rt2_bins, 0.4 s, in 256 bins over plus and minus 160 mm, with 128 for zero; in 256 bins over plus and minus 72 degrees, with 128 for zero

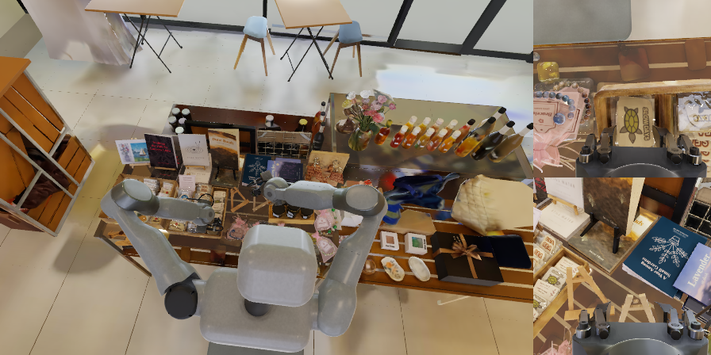R 560 70 179, 45 32 -84, 58 -82 0, 61. L 406 273 34, 19 -1 -98, 4 100 -1, 51. Camera -127 -16 1395, 53 3 -85, 10 -99 3

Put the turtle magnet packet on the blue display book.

0 128 128 128 128 128 128 82 125 128 144 128 128 128 151
